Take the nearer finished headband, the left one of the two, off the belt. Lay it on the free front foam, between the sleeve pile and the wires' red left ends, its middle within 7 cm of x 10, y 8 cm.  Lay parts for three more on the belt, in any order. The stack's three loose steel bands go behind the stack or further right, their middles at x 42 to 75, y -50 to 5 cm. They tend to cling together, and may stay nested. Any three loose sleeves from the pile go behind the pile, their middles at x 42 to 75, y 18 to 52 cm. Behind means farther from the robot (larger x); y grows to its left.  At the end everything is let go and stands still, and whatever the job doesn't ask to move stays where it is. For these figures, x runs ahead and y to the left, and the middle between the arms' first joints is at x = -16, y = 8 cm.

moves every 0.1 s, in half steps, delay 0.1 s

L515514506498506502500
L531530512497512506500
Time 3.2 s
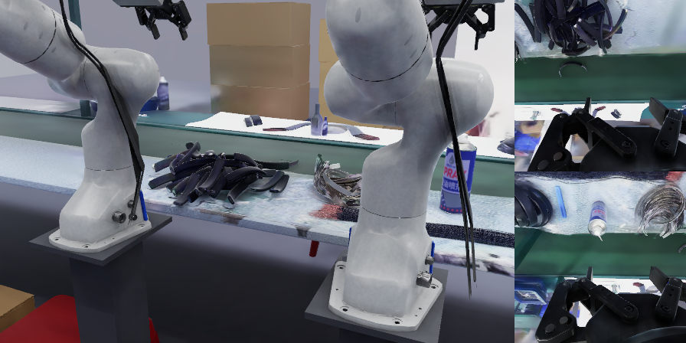C518 R606520515519589542408502539088e533476384 L442517590519588544409499541087e395475447

L552548520495520508500
L571558528493526509500
L581564533493530511500
L587566536491530511460
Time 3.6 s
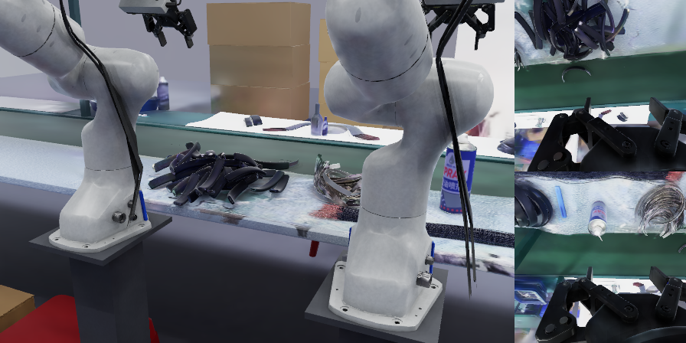C518 R606520515519589542408502539088e533476384 L449525592519589540413496550087e395470453

L586566538491532511460
L584564538491532511460
L565542533493524509460
L565540533493524507468
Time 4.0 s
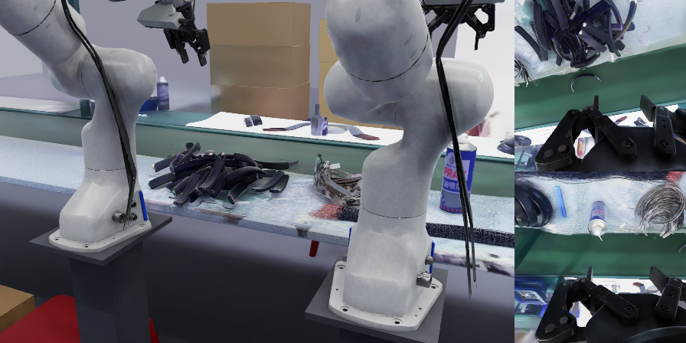C518 R606520515519589542408502539088e533476384 L458534594519592535420494560061e396462463

L568542536493524507477
L576550537493528509487
L565540531493522505495
L569544534491524505500
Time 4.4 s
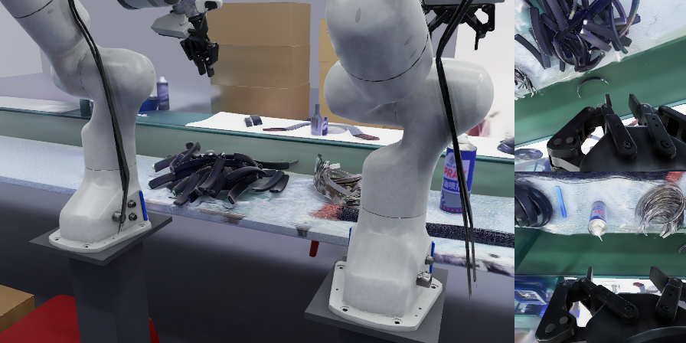C518 R606520515519589542408502539088e533476384 L466541598518594530428492569033e399456475

L572548536491526507500
L578554539491528507500
L567544534493522505500
L568548536491522505500
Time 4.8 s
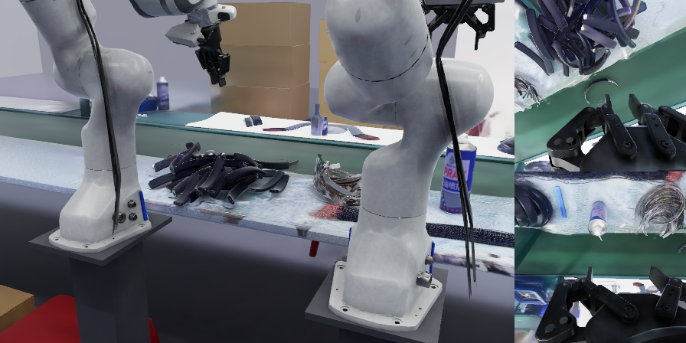C518 R606520515519589542408502539088e533476384 L475550601517596525438491578033e406451488

L570550536491524505500
L578554539491528507500
L565544533493522505500
L568548536493522505500
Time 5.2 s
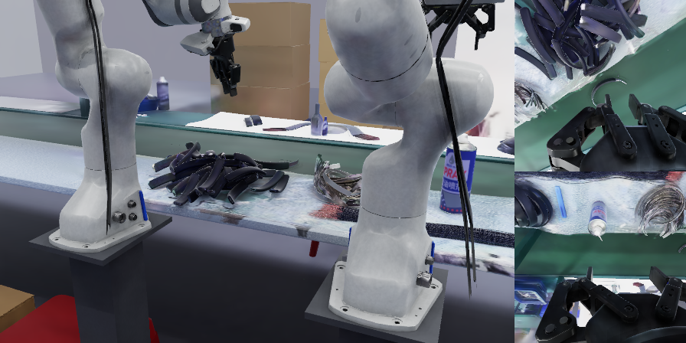C518 R606520515519589542408502539088e533476384 L482556604515597520446491584033e413449498

L572552538493524507500
L580556539493526507500
L567546534493520505500
L568550536493522505500
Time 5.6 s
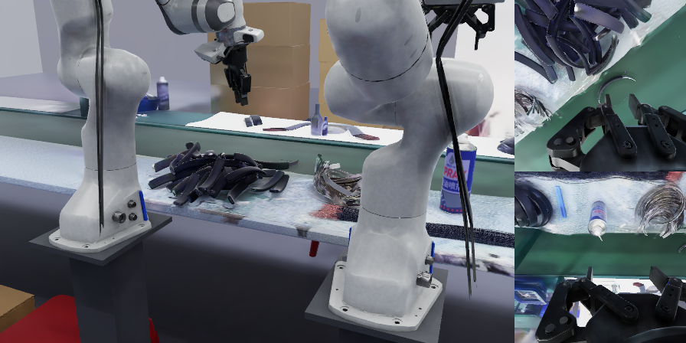C518 R606520515519589542408502539088e533476384 L491564607513598515456492590033e422449508

L568554536493524507500
L576562539493528507500
L563550531493522505500
L563558529493522507500
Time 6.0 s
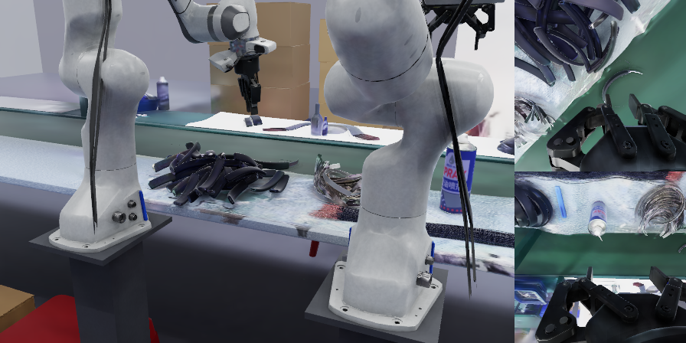C518 R606520515519589542408502539088e533476384 L498572610510599511467493594033e432451518

L561564527491524509500
L566572525491528509500
L554558520491522507500
L548562518491522507500
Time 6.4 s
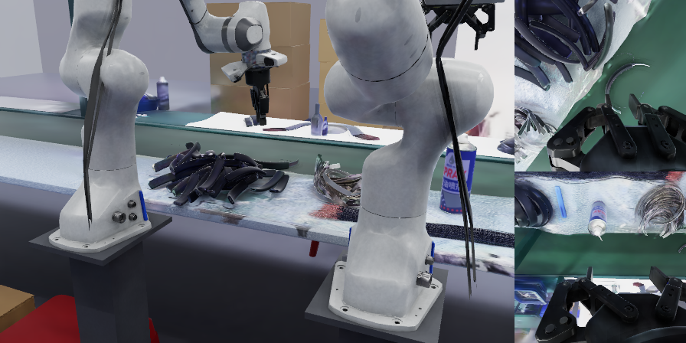C518 R606520515519589542408502539088e533476384 L506582614507599508479494598033e442455527

L543560515489522507500
L539556512489522507500
L535552510489520507500
L531544510491516507500
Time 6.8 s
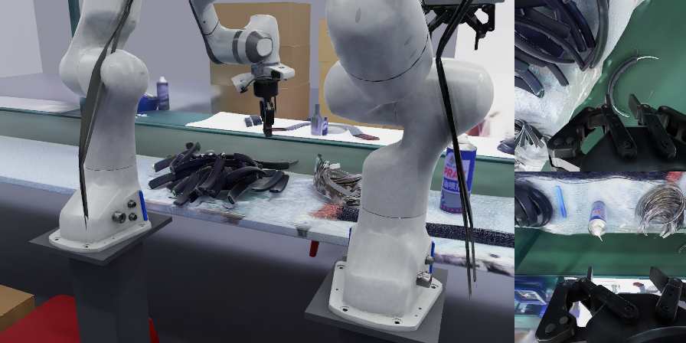C518 R606520515519589542408502539088e533476384 L510590616504600505488495599033e448460533

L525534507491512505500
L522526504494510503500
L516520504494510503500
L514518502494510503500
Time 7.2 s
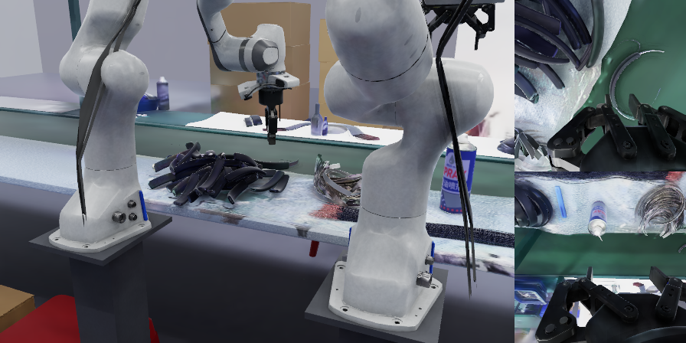C518 R606520515519589542408502539088e533476384 L512597617502600503494497600033e453464537

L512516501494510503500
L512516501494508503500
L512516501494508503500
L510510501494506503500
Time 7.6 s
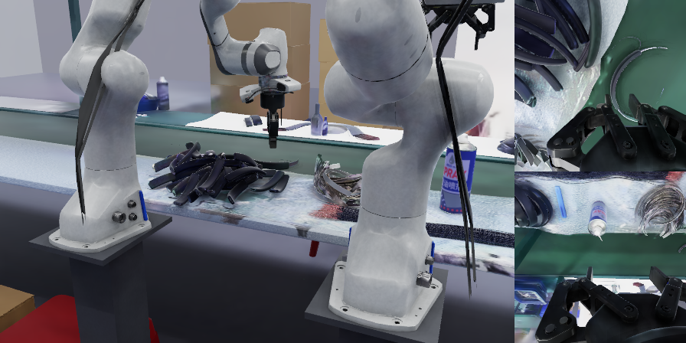C518 R606520515519589542408502539088e533476384 L513599617501600502497498600033e454465538

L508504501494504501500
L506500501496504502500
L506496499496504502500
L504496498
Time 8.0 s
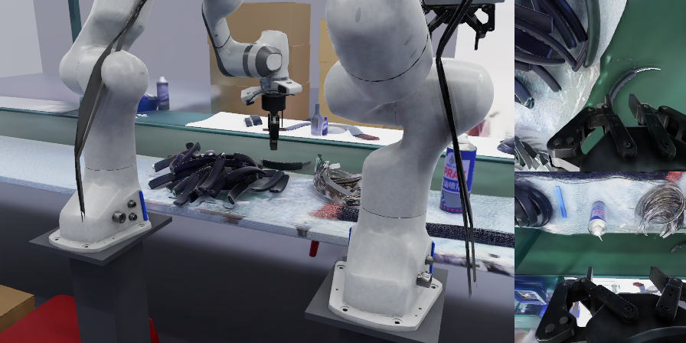C518 R606520515519589542408502539088e533476384 L514600617500600502498498600033e455466539

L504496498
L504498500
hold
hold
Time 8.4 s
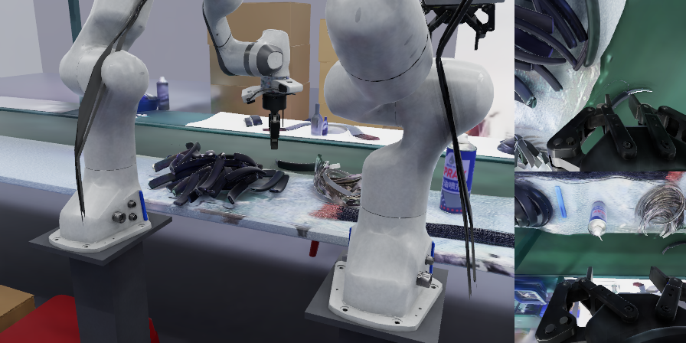C518 R606520515519589542408502539088e533476384 L514600617500600501500499600033e455466539

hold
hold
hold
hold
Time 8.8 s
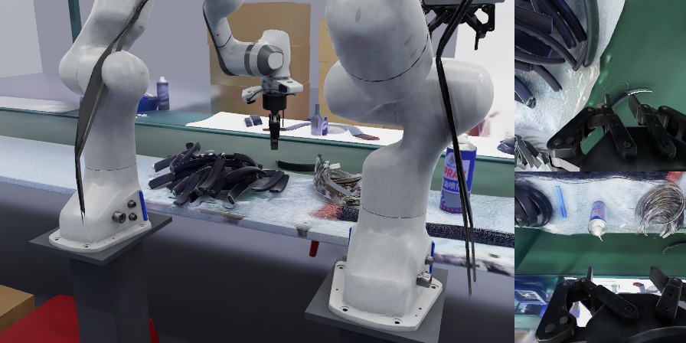C518 R606520515519589542408502539088e533476384 L514600617499600500500500600033e456467540

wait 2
L519500496500506500500
L537502492500512500500
L564506489500524500500
L582510487500532500500
L575514492500530502500
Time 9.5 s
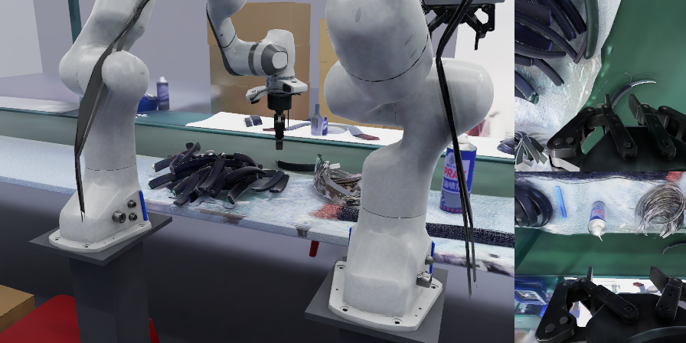C518 R606520515519589542408502539088e533476384 L522600615501600499509501600033e457468540

L565538497502526502500
L554560502504524504500
L534556504504518504500
L521564508504512504500
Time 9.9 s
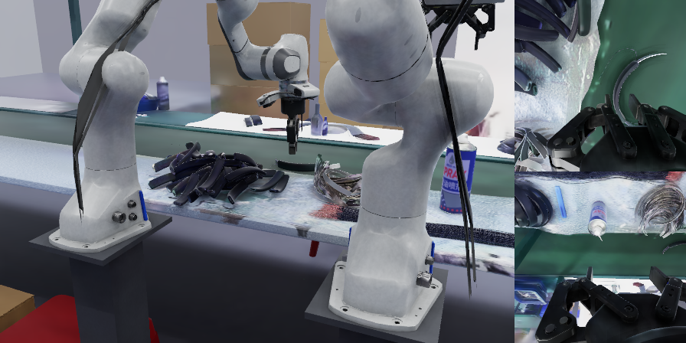C518 R606520515519589542408502539088e533476384 L530605613501600497520503598033e462473543

L513564513506506503500
L508558515508504501500
L506550515508504501500
L507536513508502501500
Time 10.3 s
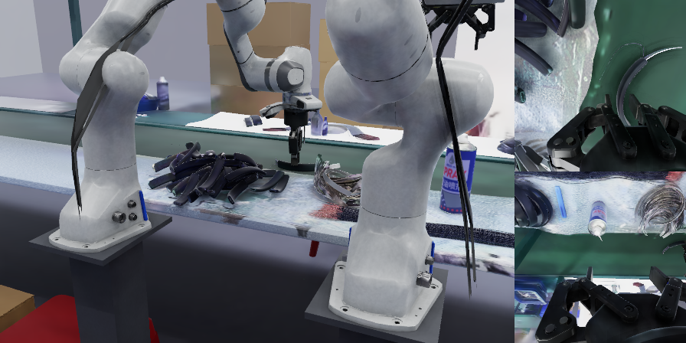C518 R606520515519589542408502539088e533476384 L531613612500600496522504598033e465477546

L507524513508502499500
L507514513508502499500
L507508513508502499500
L507504511508502499500
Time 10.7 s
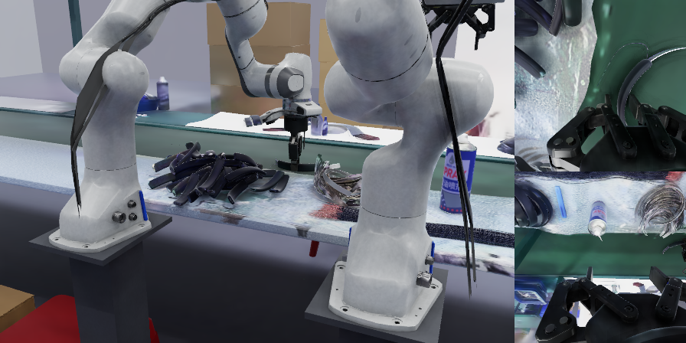C518 R606520515519589542408502539088e533476384 L531617613499600496522504598033e466479547

L507502511508502499500
L505502511508502499466
L503504510508502499466
L501504508506502501470
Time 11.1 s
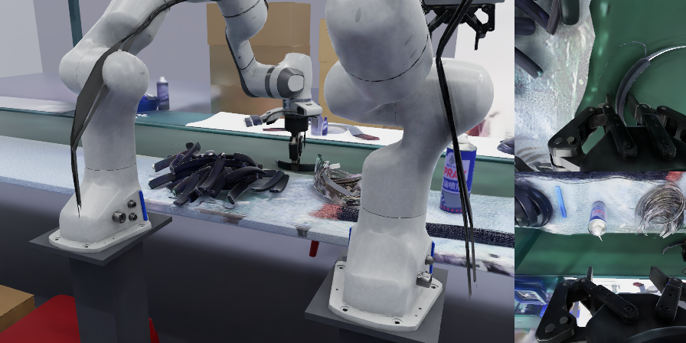C518 R606520515519589542408502539088e533476384 L532617613500600497522503597025e466480547

L498504504504502500479
L498502500504500500488
L498502500502498500490
L498490498502498500490
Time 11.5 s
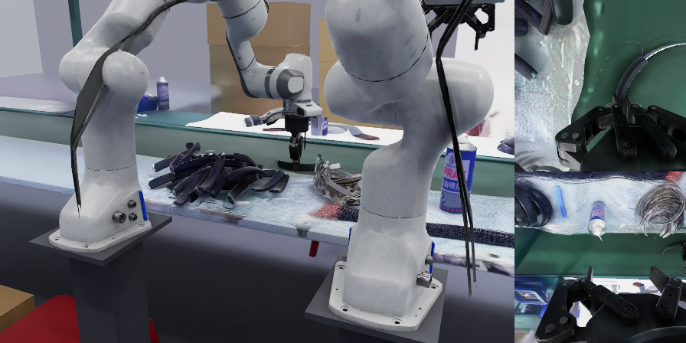C518 R606520515519589542408502539088e533476384 L532617614500600499524501597009e466480547

L498478498502498500490
L498454498
L496432496
L494400495
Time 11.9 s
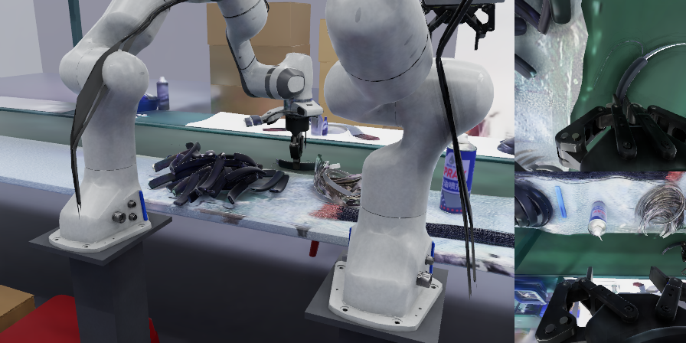C518 R606520515519589542408502539088e533476384 L533616615501600500524500597009e466479547

L489378491
L484382484495496506490
L480394482495496506490
L478428481495496506490
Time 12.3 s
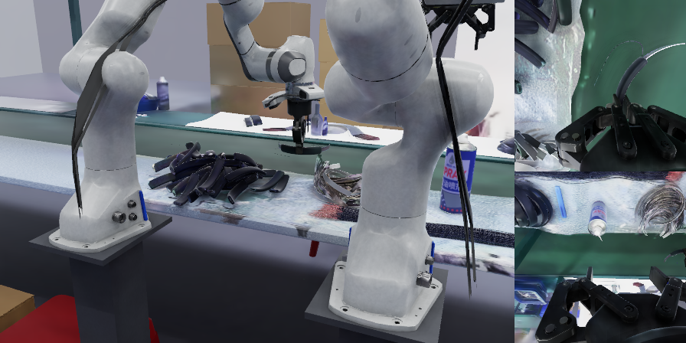C518 R606520515519589542408502539088e533476384 L534600617502600502524498597009e462473543

L478458481495498506490
L478480481495498506490
L478490481495498506490
L480490482495498506490
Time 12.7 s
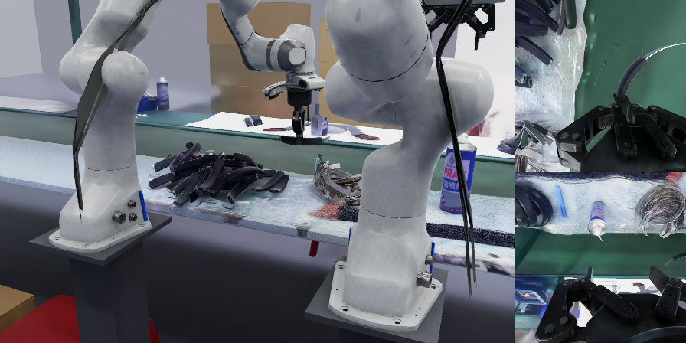C518 R606520515519589542408502539088e533476384 L534596616502600502524498597009e461471541

L482486484495498506490
L485484488496498504490
L489486491
L492490495
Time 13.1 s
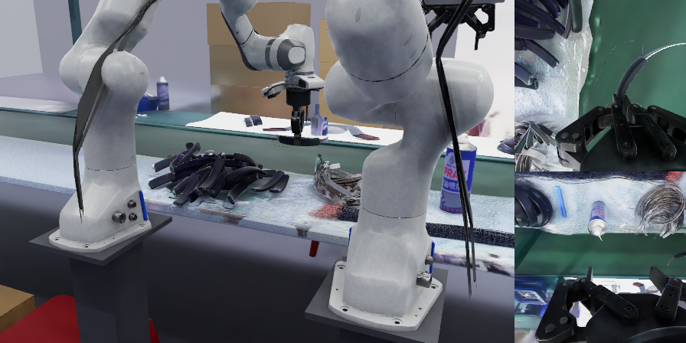C518 R606520515519589542408502539088e533476384 L532595614500600500523500597009e460470541

L496496498
hold
L502504500
L504504500
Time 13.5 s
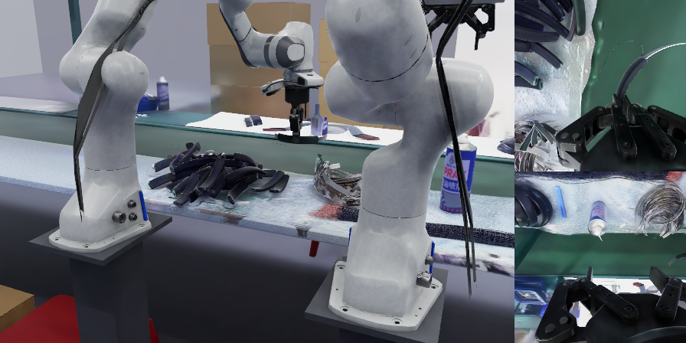C518 R606520515519589542408502539088e533476384 L531595614500600500523501597009e459469540

L504504500
L504504502
L504504502
L504504502
L504504502
L504504502
L500492482500494500490
L494478461500488500490
L487466436500482500490
L479452417502478500490
L472442406502476498490
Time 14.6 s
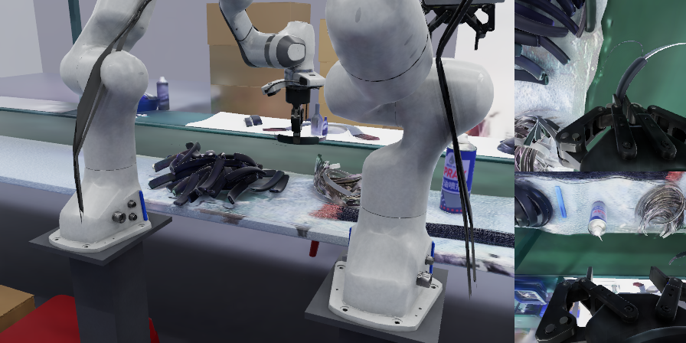C518 R606520515519589542408502539088e533476384 L532594609499600499517501598009e458467538

L472450426502482498490
L470458424502482498490
L471468420502480498490
L472472408502476498490
